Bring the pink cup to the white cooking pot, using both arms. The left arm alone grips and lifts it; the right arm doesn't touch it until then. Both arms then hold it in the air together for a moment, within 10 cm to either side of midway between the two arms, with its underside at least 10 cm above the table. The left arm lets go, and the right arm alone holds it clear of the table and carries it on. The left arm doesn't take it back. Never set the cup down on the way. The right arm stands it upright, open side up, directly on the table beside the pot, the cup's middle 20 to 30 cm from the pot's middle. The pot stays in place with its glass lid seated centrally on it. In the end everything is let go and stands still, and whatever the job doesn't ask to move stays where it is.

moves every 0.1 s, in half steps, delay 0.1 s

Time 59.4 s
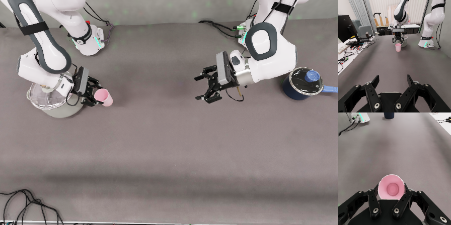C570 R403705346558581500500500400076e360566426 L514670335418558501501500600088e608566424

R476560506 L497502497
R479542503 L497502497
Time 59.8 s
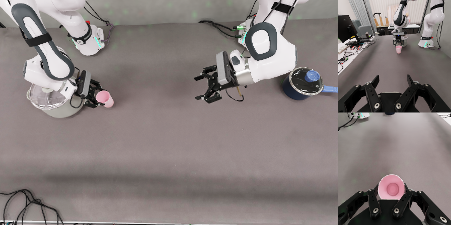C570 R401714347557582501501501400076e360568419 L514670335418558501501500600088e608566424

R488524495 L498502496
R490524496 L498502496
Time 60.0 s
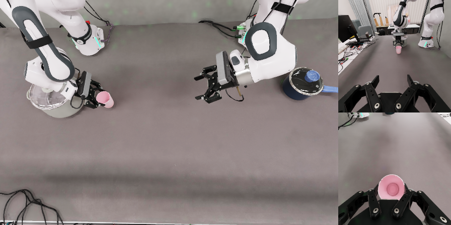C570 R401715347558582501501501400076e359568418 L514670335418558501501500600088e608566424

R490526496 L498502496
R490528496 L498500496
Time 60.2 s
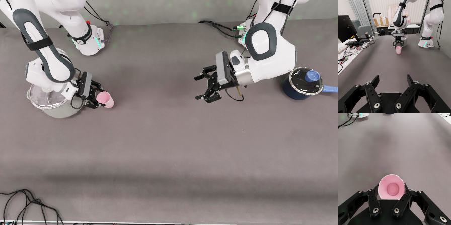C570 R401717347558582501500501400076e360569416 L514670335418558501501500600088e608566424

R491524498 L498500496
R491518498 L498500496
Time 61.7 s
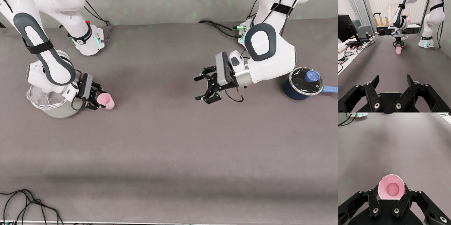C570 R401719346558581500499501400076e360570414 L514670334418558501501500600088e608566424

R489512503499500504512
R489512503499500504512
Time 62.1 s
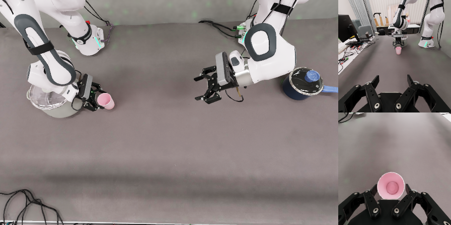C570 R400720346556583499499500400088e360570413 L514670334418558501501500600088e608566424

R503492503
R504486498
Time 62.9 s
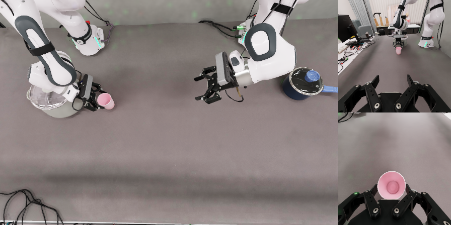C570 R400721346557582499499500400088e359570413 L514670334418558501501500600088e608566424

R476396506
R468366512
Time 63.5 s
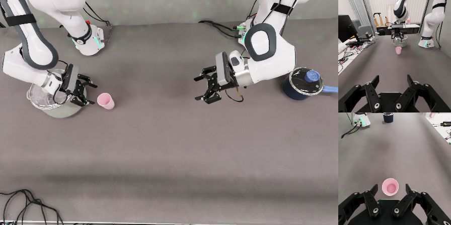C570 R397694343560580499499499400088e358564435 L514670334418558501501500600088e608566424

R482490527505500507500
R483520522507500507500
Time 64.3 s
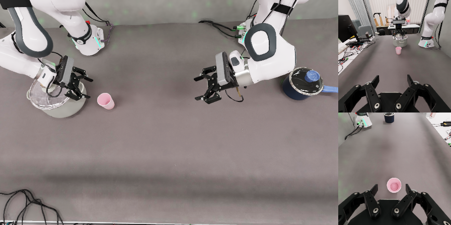C570 R395689348557582499499500400088e358563443 L514670334418558501501500600088e608566424

R501502493
R501500493
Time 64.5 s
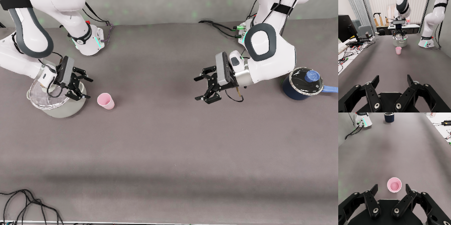C570 R395689348557582500499500400088e358563443 L514670334418558501501500600088e608566424

R501498493
R502498494
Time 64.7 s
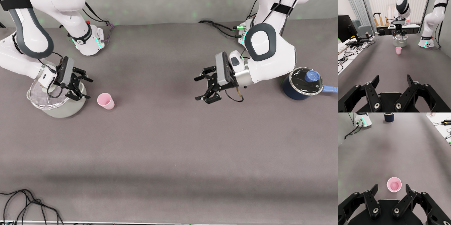C570 R394690347557582500499500400088e358563442 L514670334418558501501500600088e608566424

R504498496
R503498497
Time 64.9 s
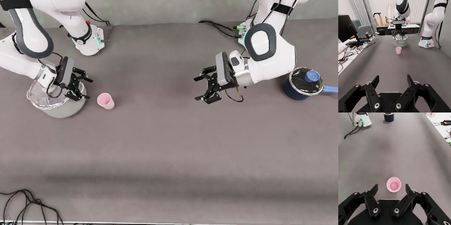C570 R394689347557582499499500400088e358563442 L514670334418558501501500600088e608566424

hold
hold
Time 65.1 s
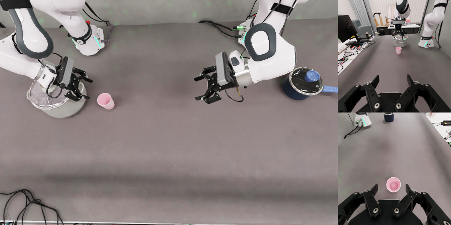C570 R394689347557582499499500400088e358563442 L514670334418558501501500600088e608566424

hold
hold
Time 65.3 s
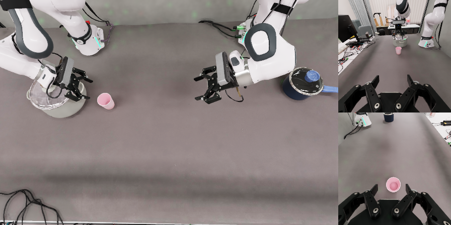C570 R394689347557582499499500400088e358563442 L514670334418558501501500600088e608566424

hold
hold
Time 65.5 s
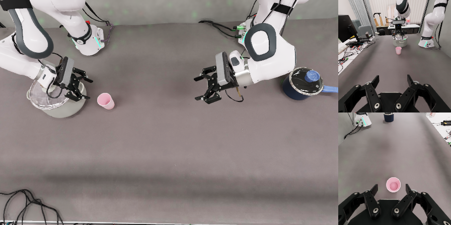C570 R395689347557582499499500400088e358563442 L514670334418558501501500600088e608566424

hold
hold
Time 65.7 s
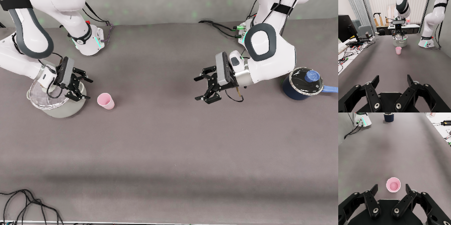C570 R395689347557582499499500400088e358563442 L514670334418558501501500600088e608566424

hold
hold
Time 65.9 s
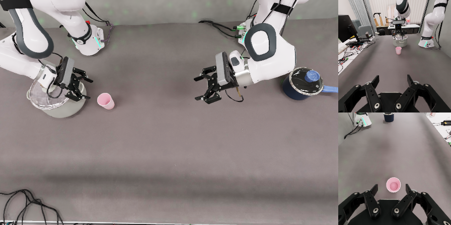C570 R395689347557582499499500400088e358563442 L514670334418558501501500600088e608566424

hold
hold
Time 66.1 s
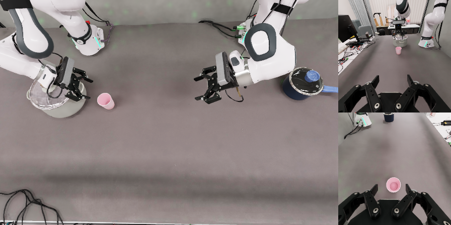C570 R395689347557582499499500400088e358563442 L514670334418558501501500600088e608566424

hold
hold
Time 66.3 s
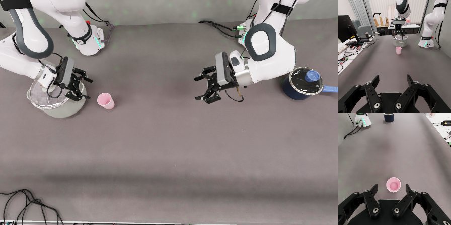C570 R395689347557582499499500400088e358563442 L514670334418558501501500600088e608566424

done
